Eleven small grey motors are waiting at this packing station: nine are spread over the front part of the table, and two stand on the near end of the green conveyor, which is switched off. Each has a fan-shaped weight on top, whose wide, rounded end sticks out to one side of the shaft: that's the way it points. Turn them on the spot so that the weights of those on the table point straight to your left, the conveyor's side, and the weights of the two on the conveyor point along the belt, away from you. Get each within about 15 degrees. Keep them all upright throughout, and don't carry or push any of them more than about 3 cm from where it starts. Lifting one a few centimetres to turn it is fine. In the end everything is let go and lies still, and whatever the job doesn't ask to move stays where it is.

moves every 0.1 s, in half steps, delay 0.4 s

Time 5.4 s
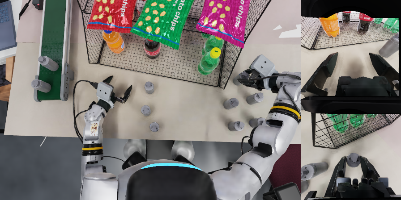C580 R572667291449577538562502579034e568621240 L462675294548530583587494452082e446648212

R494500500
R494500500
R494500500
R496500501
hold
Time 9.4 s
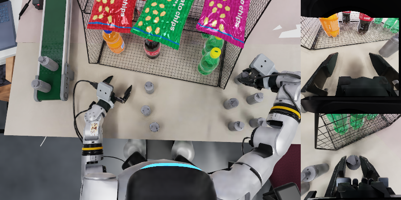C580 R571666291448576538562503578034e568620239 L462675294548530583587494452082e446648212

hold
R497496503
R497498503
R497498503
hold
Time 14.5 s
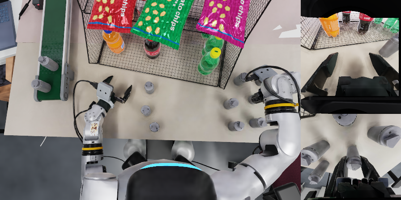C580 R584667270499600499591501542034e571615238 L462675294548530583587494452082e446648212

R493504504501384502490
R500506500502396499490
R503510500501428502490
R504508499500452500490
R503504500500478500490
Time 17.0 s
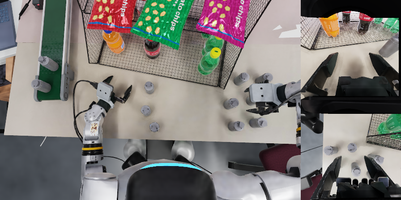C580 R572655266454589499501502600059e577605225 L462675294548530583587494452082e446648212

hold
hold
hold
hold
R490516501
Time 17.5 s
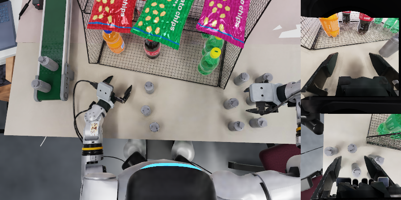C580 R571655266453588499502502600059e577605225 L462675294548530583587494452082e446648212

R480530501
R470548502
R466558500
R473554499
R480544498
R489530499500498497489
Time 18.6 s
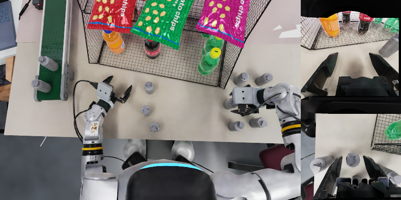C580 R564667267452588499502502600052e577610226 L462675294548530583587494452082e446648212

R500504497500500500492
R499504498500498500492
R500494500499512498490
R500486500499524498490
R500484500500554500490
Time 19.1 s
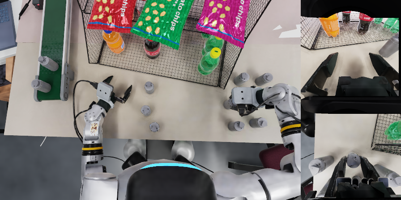C580 R564667267452588499502502600034e577610226 L462675294548530583587494452082e446648212

R500484506501576502490
R495488510503592503490
R493490511501598504490
R497494505500602503490
R498496504500602503490
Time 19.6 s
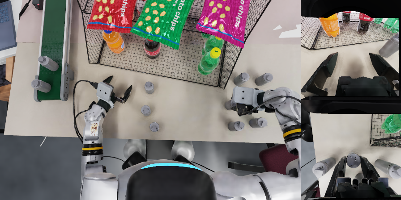C580 R564666266455589508523503597034e578606223 L462675294548530583587494452082e446648212

R497502500498592504490
R499506498498582504490
R500508500498558501490
R500508503500540500490
R498504504501520502490
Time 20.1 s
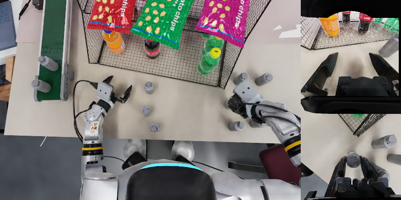C580 R561666268473588538583502556034e578599218 L462675294548530583587494452082e446648212

R498500504501508502490
hold
hold
hold
hold
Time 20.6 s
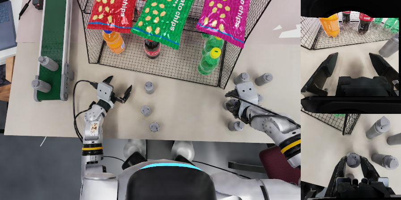C580 R560667268488589544597502523034e578599218 L462675294548530583587494452082e446648212

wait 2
R497500503501500502526
R497498503501500502526
R502482493498494501518
R504470483496490498500
R508440454478462490500
R507418431462438483500
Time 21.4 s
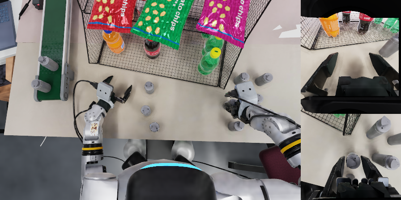C580 R559667268487589544597503523049e578599218 L462675294548530583587494452082e446648212

R515438409447424469500
R520470399441424458500
R521496422456442461500
R524502451476460468500
R516502479490482482500
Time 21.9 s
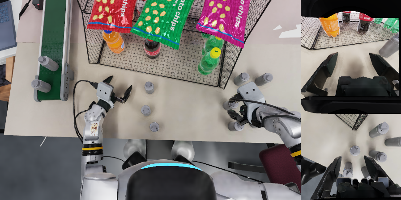C580 R561656259482595527588503547059e577593216 L462675294548530583587494452082e446648212

R508502491496492493500
R506500498
R504500499
R504500499
R504500499
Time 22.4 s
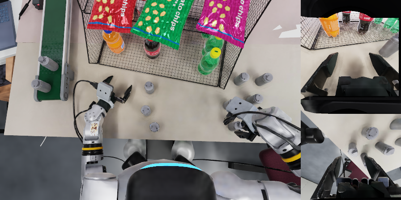C580 R564654246497600499566503575059e577595217 L462675294548530583587494452082e446648212

R504500499
hold
hold
hold
hold
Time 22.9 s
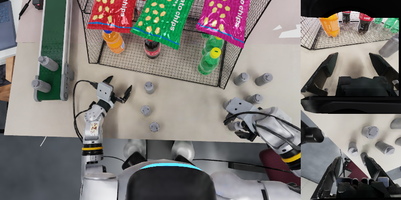C580 R565654246498600498566503575059e577595217 L462675294548530583587494452082e446648212

R503518500
R504536499
R503558500
R498568501
R498558501501500502489
R500542503502500499489
R501522504502500499471
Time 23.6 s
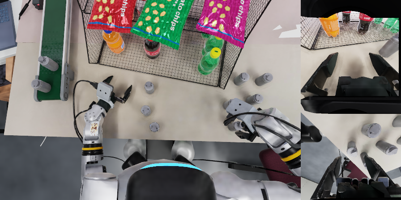C580 R566658245499600498566502575059e577596218 L462675294548530583587494452082e446648212

R500510503500500500476
R501502502500500500488
R500502500500500500492
R500502500500500500492
R500502500500500500492
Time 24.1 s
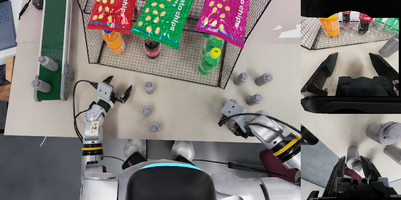C580 R565668245498600498566503575036e578601220 L462675294548530583587494452082e446648212

R500494500500486500490
R500484500500472500490
R500484500502438499490
R495486504503410500490
R495492504501388502490
R491496502500380503490
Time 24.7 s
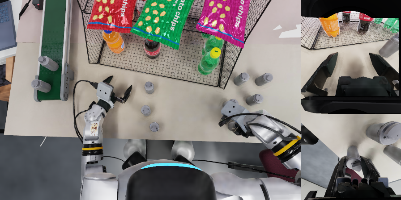C580 R566668245498600498563503577034e578600219 L462675294548530583587494452082e446648212

R490500501500378503490
R494500500498378501490
R496500498497378500490
R499500496499380498490
R502500493499380498490
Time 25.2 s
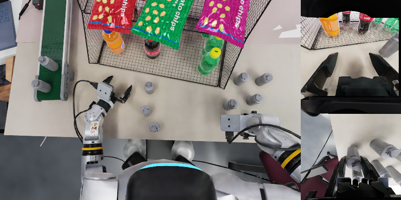C580 R569666246499600499508501600034e577592215 L462675294548530583587494452082e446648212

R499500493497380500490
R500502497499390498490
R504506499499402498490
R507510499499430496490
R507510499499452496490
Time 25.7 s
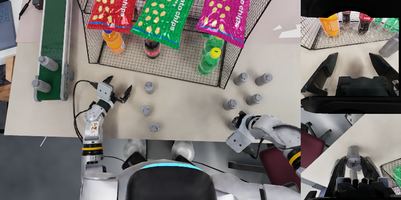C580 R570666250499600500420499560034e576592215 L462675294548530583587494452082e446648212

R506504500500478497490
R501500504502490499490
hold
R498500504
hold
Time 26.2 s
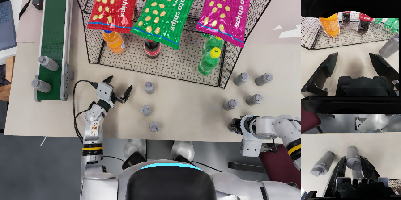C580 R570668252500600499400500506034e578596217 L462675294548530583587494452082e446648212

hold
R498498501501500502526
R498496501501500502526
R500480503501504502517
R501464502500508500500
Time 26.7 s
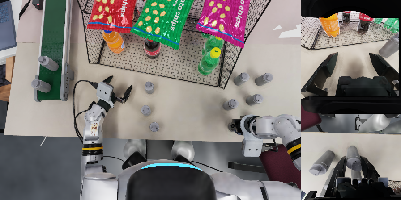C580 R570668252500600498400500503034e578597217 L462675294548530583587494452082e446648212

R516430507497534503500
R535404510495558504500
R567424517498584507500
R586458521502594506500
R581490518504578502500
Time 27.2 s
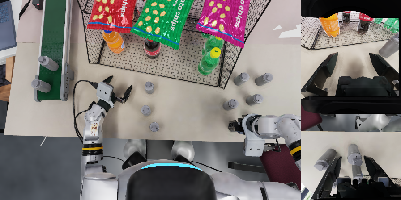C580 R571664253501600499400501507058e577595216 L462675294548530583587494452082e446648212

R562502511506556500500
R535502504504528499500
R517500501503514500500
hold
hold
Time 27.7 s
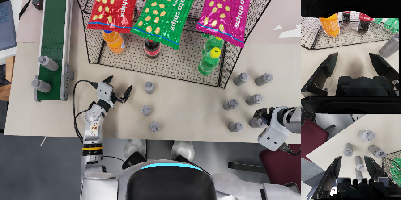C580 R587654254500600498419501559058e576592215 L462675294548530583587494452082e446648212

hold
hold
R498518501
R499536498
R500558497
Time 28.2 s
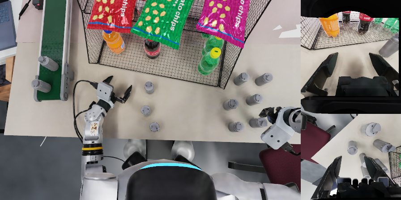C580 R590655253500600498424501565058e577593216 L462675294548530583587494452082e446648212

R502570496
R503558497500498497490
R506542498499498496490
R504522499500498497471
R503510500499498498476
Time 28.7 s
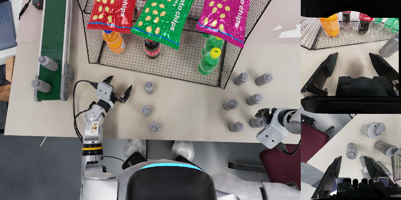C580 R589662253498600499425499566058e577595216 L462675294548530583587494452082e446648212

R504502499499500498488
R503500500500500500492
R500500500502500499492
R500500500502500499492
R500492500499512498490
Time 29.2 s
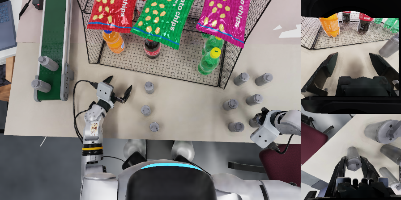C580 R590669253499600499425500566034e578599217 L462675294548530583587494452082e446648212

R501482502500526500490
R500482500500562500490
R498484501500588500490
R496492501501610502490
R496496501501618502490
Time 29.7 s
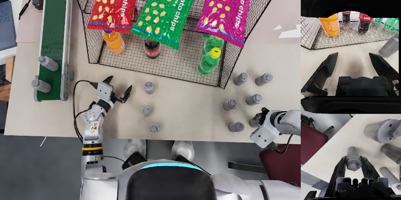C580 R590669253499600499427500569034e578598217 L462675294548530583587494452082e446648212

R499498496498620501490
R500500494498620501490
R502502496500610500490
R499506498500600500490
R500508500500572500490
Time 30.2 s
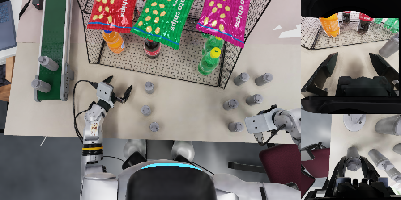C580 R588666250499600499488501599034e577594216 L462675294548530583587494452082e446648212

R503508500502550499490
R504502502502524499490
R504498505503510497490
R504498505
R504498505
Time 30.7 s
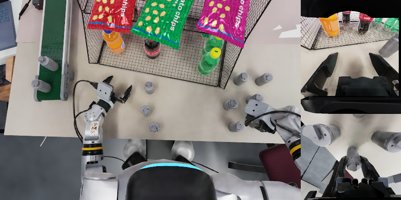C580 R585668248497600498557503582034e578597217 L462675294548530583587494452082e446648212

R504498505
R502498506
R504498505
R504498505
R503498503502500499526
R503496503502500499526
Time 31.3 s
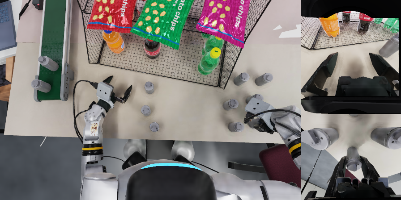C580 R584669248497600498563504578034e578598217 L462675294548530583587494452082e446648212

R497482503503504503517
R494470502505506506500
R497436524517522520500
R496414545529534531500
R517424585544556539500
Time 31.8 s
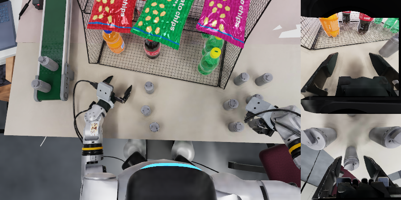C580 R585668249499600500563501577057e578598217 L462675294548530583587494452082e446648212

R533448613551570541500
R545476624552578537500
R554490617550578528500
R544496586535560517500
R529494559526542512500
